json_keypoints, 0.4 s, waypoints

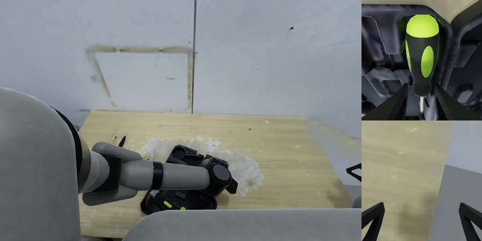R 360 -536 147, 57 9 -82, 17 -99 1, 89. L 372 -3 41, 11 24 -96, -91 41 0, 31. Base. Camera 65 59 699, 69 1 -72, 0 -100 -2
{"right": {"points": [291.5, -547.2, 245.4, 350.5, -482.2, 147.1, 369.1, -589.8, 147.8]}, "left": {"points": [358.9, -31.5, 157.2, 348.6, 7.9, 41.4, 395.3, -13.3, 41.4]}, "base": [0.0, 0.0, 0.000]}

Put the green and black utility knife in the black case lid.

{"left": {"points": [358.6, -32.1, 159.2, 345.0, 8.5, 43.3, 398.5, -15.8, 43.4]}, "base": [-0.1, 0.2, 0.000]}
